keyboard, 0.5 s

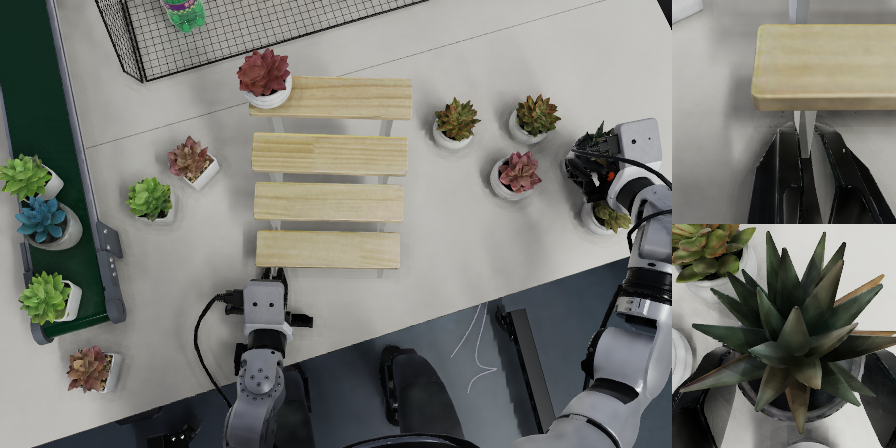R 360 777 280, -17 68 71, 98 3 21, 60. L -86 815 125, 3 43 90, 100 1 -3, 8. Camera 825, 0 97 23, 100 0 0

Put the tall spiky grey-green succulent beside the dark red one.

R> a80 r90 w7 q21 j1 x41 L> x8
